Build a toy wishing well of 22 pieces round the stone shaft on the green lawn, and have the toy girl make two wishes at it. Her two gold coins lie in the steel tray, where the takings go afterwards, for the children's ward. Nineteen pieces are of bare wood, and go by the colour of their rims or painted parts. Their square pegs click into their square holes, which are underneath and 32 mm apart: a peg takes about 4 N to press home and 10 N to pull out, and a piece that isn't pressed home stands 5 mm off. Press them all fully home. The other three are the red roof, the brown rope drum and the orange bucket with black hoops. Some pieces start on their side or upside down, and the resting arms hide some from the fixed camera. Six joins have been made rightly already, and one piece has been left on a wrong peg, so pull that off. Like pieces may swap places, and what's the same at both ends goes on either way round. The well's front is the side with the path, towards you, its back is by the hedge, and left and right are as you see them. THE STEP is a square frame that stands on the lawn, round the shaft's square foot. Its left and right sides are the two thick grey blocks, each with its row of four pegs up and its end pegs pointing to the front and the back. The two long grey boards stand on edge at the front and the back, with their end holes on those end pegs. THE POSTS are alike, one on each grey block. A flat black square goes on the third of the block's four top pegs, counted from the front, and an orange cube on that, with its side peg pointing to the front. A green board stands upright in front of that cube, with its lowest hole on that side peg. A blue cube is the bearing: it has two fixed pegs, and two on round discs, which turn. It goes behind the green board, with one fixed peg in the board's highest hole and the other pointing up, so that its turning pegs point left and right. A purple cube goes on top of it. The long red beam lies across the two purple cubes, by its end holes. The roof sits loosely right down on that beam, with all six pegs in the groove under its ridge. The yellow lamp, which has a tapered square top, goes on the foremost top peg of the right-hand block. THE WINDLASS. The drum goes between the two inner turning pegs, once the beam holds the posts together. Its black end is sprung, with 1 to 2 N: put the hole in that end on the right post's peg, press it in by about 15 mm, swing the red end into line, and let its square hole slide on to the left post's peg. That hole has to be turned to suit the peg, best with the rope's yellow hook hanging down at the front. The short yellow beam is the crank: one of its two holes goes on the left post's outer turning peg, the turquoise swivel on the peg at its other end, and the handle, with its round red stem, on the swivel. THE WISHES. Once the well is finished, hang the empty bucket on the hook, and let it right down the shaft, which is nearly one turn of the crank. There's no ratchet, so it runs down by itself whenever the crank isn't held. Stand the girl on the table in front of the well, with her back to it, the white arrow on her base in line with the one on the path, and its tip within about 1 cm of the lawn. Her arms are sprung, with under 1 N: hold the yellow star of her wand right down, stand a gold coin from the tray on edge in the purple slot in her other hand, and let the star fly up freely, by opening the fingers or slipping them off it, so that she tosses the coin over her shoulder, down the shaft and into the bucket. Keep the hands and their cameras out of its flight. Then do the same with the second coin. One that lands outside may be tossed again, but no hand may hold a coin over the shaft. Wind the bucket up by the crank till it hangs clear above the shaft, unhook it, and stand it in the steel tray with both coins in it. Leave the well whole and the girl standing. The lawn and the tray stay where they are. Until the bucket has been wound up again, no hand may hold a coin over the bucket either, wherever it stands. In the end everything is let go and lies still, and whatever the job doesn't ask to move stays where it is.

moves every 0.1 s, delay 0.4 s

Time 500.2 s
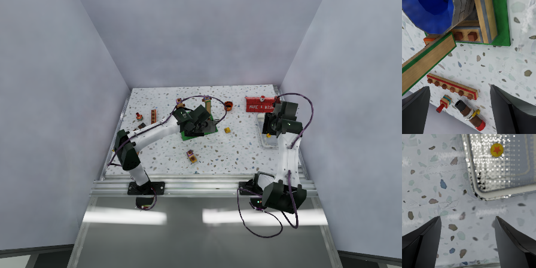C559 R583689364509577564599500486051 L481695374506586551492551414057

L512528447478545506500
L513529451480541503500
L513530461484532499500
L512533469487525497500
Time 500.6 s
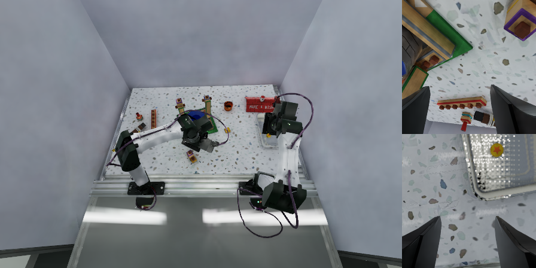C559 R583689364509577564599500486051 L481705359504596527448525419057

L508530480491515497500
L508526488495508496500
L512515493497504494500
L514508495498503494500
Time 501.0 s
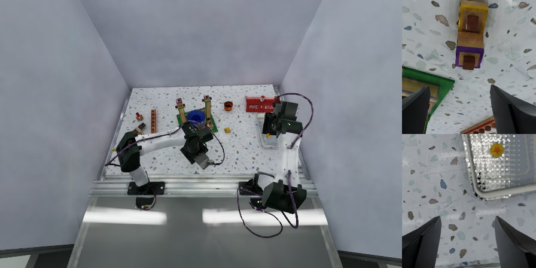C559 R583689364509577564599500486051 L480715347499600507421504439057

L516501496499503493500
L515500496499503493500
L514499496498503493500
L513499496498503493500
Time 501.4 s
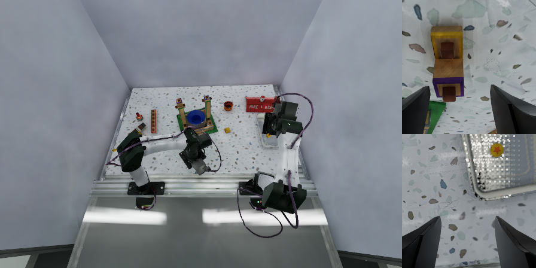C559 R583689364509577564599500486051 L478722343496600502417498444057

L513499496498503494500
L513499496498503494500
L513499496498502494500
L512499496498502494500
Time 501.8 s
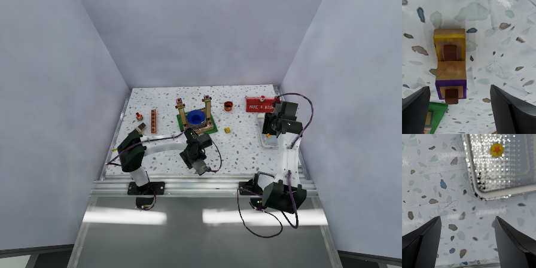C559 R583689364509577564599500486051 L478723343497600502417499444057

L513499496498503494500
L513499496498503494500
L513499496498502494500
L512499496498502494500
L513499496498502494500
L513499496498502494500
L513499496498503494500
L512499496498503494500
L513499496498502494500
L513499496498502494500
L513499496498502494500
L512499496498502494500
L513499496498503494500
L512499497499502494500
L511499497499502495500
L510499497499502495500
L509499497499502495500
L509499497499502495500
L509499497499502495500
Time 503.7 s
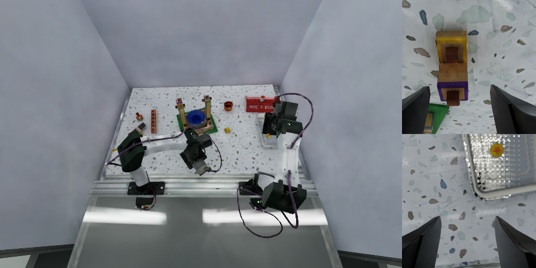C559 R583689364509577564599500486051 L479723343498600502417499444057

L508499497499502496500
L508499497498502496500
L508499497498502496500
L508499497498502496500
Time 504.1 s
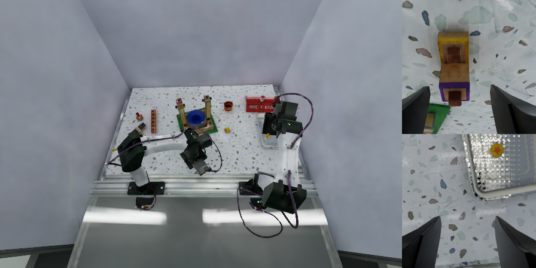C559 R583689364509577564599500486051 L479723343499600502417500444057

L508499497499502496500
L508499497499502496500
L507499498499502496500
L507499498499502496500
L506498498499502497500
L506498498500502497500
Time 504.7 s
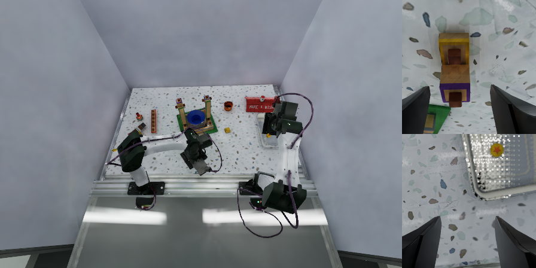C559 R583689364509577564599500486051 L480723343499600501417500444057

L506498498500502497500
L510500497499502495500
L515502496499503493500
L517506496499503492500
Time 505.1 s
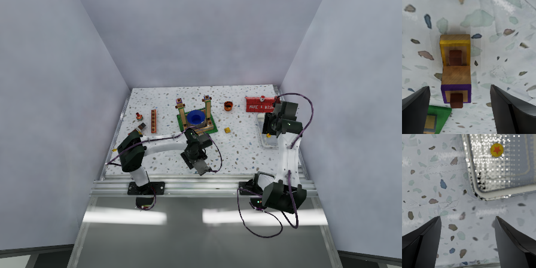C559 R583689364509577564599500486051 L480723343500600501417500445057

L517509497499503492500
L514515498499503494500
L512519499500502495500
L509522498500502496500
L508521498500501497500
L508516498499501497500
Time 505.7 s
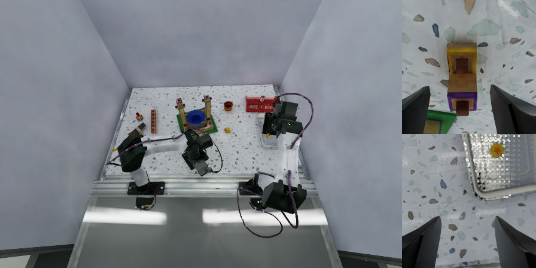C559 R583689364509577564599500486051 L482725342503600500416503446057

L508513499499501497500
L506510498499501497500
L503508497
L502505498499501498500
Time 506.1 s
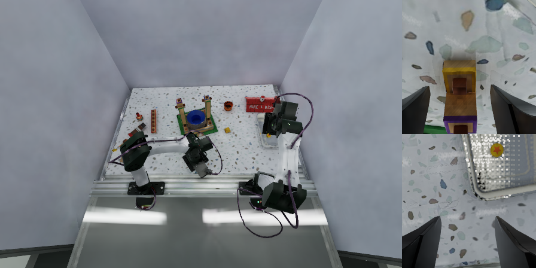C559 R583689364509577564599500486051 L482731342503600500416502446057

L502503499
L504501500
L504501499
L504501499
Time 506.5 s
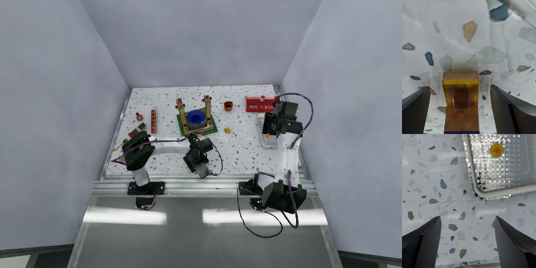C559 R583689364509577564599500486051 L482734342503600499416502446057

L503501499
L503501499
L503501499
L503501499
L504500500
L503500500
L503499500
L503499500
L502499500
hold
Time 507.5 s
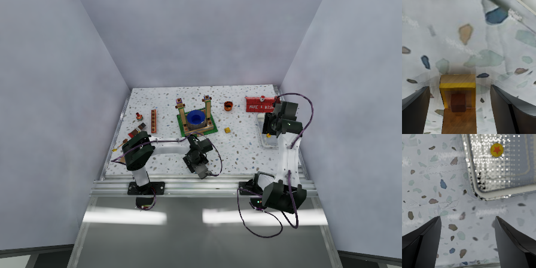C559 R583689364509577564599500486051 L482735341503600499415502447057

L502499500
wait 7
L497500503502498502500
L494501505503497504500
L494501504503497503500
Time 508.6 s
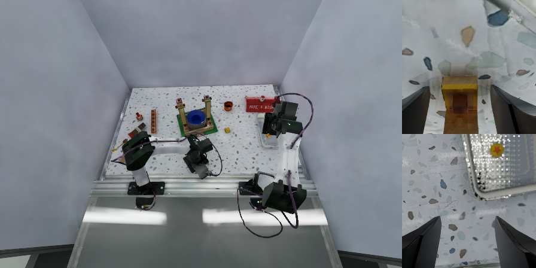C559 R583689364509577564599500486051 L483735341504600499415502447057

L495501504502498503500
L497501504502498502500
L498501504502498502500
L498501504502498501500
L498501504502498502500
L498501504502498502500
L497501503502498502500
L497501503502498502500
L497501504502498502500
L497501503502498502500
L497501504502498502500
L497501503502498502500
L497501503502498502500
L497501503502498502500
L497501503502498502500
L497501504502498502500
L497501503502498502500
L497501504502498502500
L497501503502498502500
L497501504502498502500
L497501503502498502500
L496501503502498502500
L497501503502498502500
L496501503502498502500
L496501503502498502500
L496501503502498502500
L497501503502498502500
L497501504502498502500
L497500504502498502500
L497500504502498502500
L497500503
L498500503
L498500503
L498500504
L498500504
L498501503
L499501503
L499501502
L499499504502498502500
L499498506503497502500
L499498506503497502500
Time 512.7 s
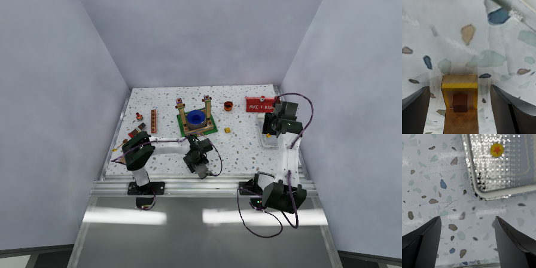C559 R583689364509577564599500486051 L482735342503600499415503447057

L501498505502497501500
L501498503
L500499502
L500499502
L500499502
L500499502
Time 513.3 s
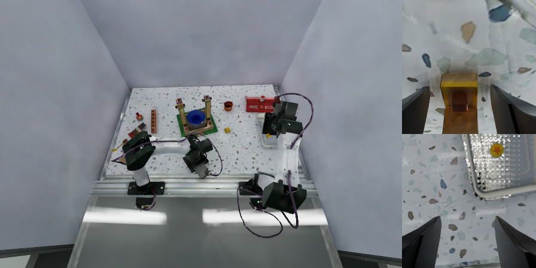C559 R583689364509577564599500486051 L482735342502600501416502446057

L500499502
L500499502
L500499502
L501499502
L501499501
L501499501
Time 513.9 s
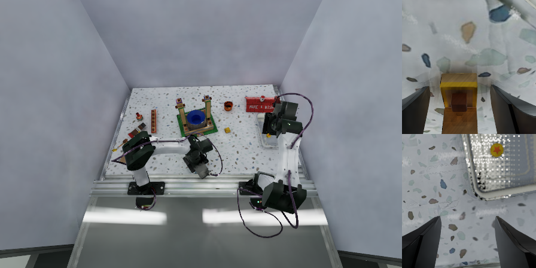C559 R583689364509577564599500486051 L482735342502600501416502445057

L502499501
L502499501
L502499501
L502499501
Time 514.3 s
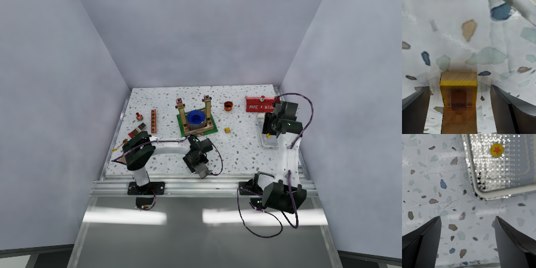C559 R583689364509577564599500486051 L482735342502600502417502445057

L502499501
L502499501
L502499501
L502499501
L502498501
L502498501
L502498501
L502498501
L502498501
L502498501
L502498501
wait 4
L499500499499501500460
L499500499499501500460
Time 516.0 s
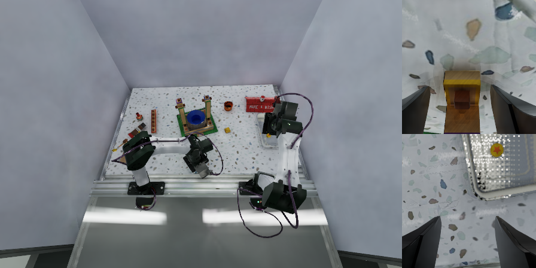C559 R583689364509577564599500486051 L482735343502600502417503444057

L499500499499501500460
L500501499499501500469
L500501499499501500469
L500500498499501500469
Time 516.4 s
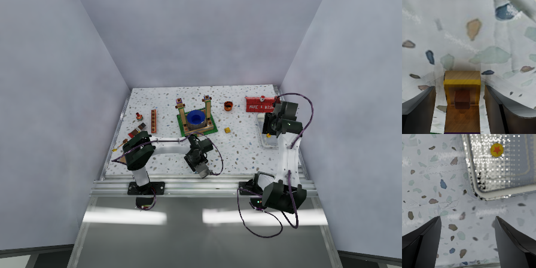C559 R583689364509577564599500486051 L482735343502600502417503444038

L500500498
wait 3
L496487499499498501490
L493474499499495502490
L486465503501482502490
L478460506502469500490
L466467508503456500490
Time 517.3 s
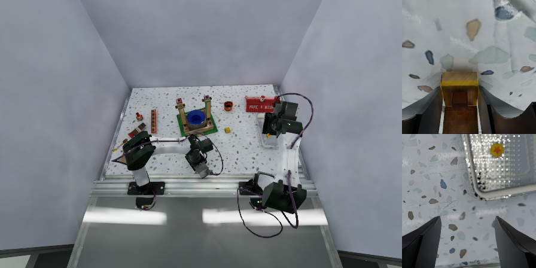C559 R583689364509577564599500486051 L482735343502600502417503444031

L459476509503448500490
L459484507503445501490
L461490505503444501490
R497499516504498499500 L462493502503444501490
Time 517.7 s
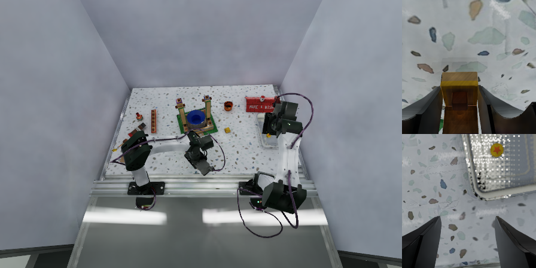C559 R583689364509577564599500486051 L480727344500600501426501433031

R495498533508496497500 L463494500504444500490
R482500552513491497500 L463497498504445500490
R471502564516487496500 L464499496504445501490
R454507566518484497500 L466501495504445501490
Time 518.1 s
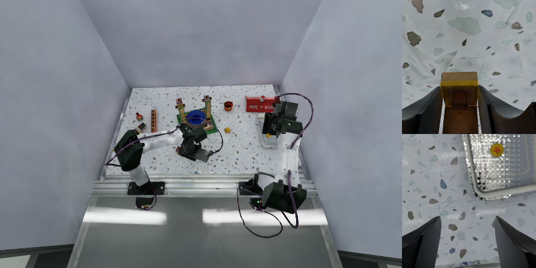C559 R583689364509576564599500486051 L471723348499600503467503406031

R444507566520482498500 L468502495504444502490
R432509559520481499500 L470502494504444501490
R426510552520482501500 L472502495505444501490
R420511541519482502500 L473502495505444501490
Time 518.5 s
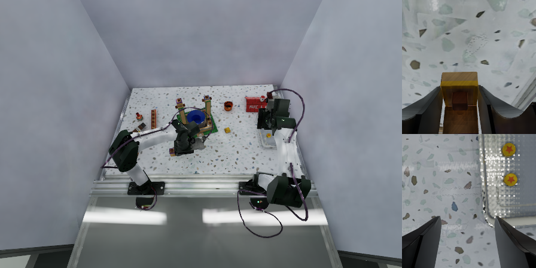C559 R576690376502571571600499498051 L463722350497600505518506402031

R417511532519483504500 L475502495505444501490
R415510521518483505500 L477503496505445501490
R414509512518483507500 L478503496505445502490
R414508501517483508500 L480503497505445502490
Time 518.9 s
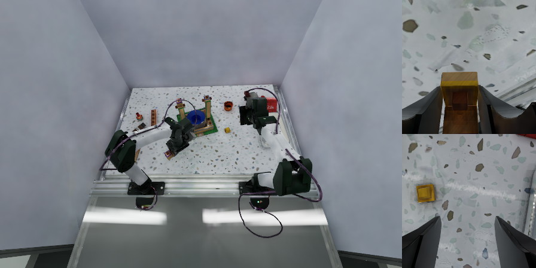C559 R554697391484562577597497523051 L455722351493600505565508424031

R415508492517484509500 L481502497505444502490
R417507481516484511500 L483502499504444501490
R418506474515484512500 L484501500504444501490
R423504465514484513500 L488499504504444499490
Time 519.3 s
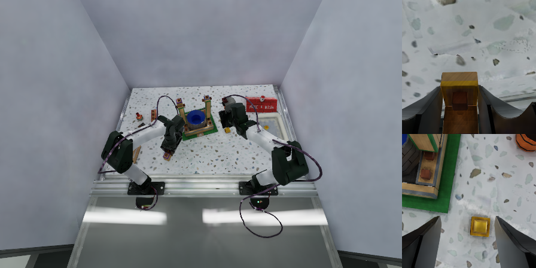C559 R526705394464552577590496544051 L450723352491599504594510466031

R426502459513484514500 L491496507504445498490
R432502451512484515500 L497493513502446495490
R437502446510484515500 L504491518501447492490
R446504444508485514500 L511492529503452489490
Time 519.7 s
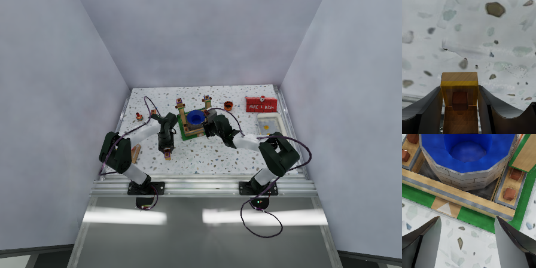C559 R500713385444542571577497563051 L445723355489599502598510518031

R454504445506486512500 L516495539505458487490
R462506458504489509500 L512514532504469490490
R467509470503492506500 L508530526503479492490
R474509490502497504500 L502534510501488496490
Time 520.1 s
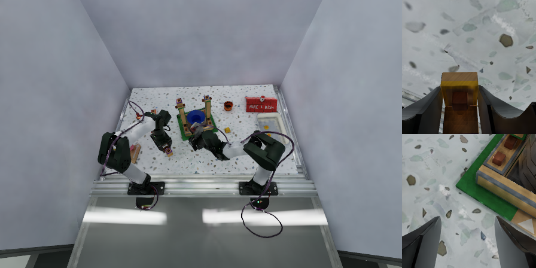C559 R478719368426532559562498579051 L443721359492600500577506563031

R477505503501500503500 L497535494497494499490
R481493510502502505500 L497524490497497500490
R486486509502502506500 L498513494
R492487506502502505500 L499508498
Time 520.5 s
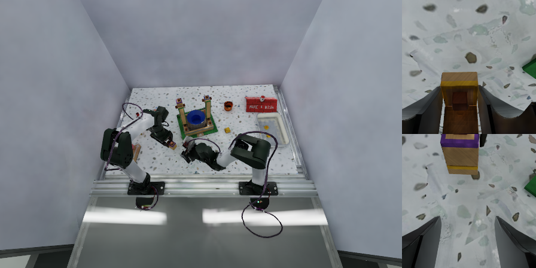C559 R467725353417529547549498587051 L445724368500600501556499583031

R494490505502502504500 L499507498
R494490505502502504500 L499507496
R494490505502502504500 L499507496
R494490505502502504500 L498507495
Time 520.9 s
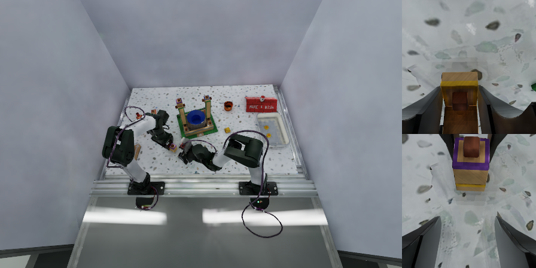C559 R463728353416529547548499588051 L444730367500600499555501584031

R495490505502502504500 L498507495
R495491505502502504500 L498507495
R497494503501501503500 L498507495
R498497502 L498507495
R498498501 L499506496
